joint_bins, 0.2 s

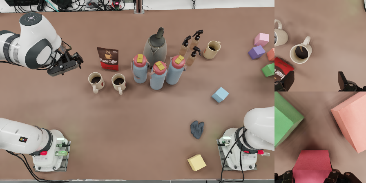R joints -31 31 -10 -116 -17 149 -85, 441 -953 29, -12 -22 -97, 87 -49 0, 54. L joints -15 -31 -13 -150 -7 120 135, 332 358 263, 1 1 -100, -39 92 0, 85. Camera -89 8 1036, 36 2 -93, -1 -100 -2

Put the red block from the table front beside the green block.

128 128 128 128 128 128 128 62 128 128 128 128 128 128 128 255
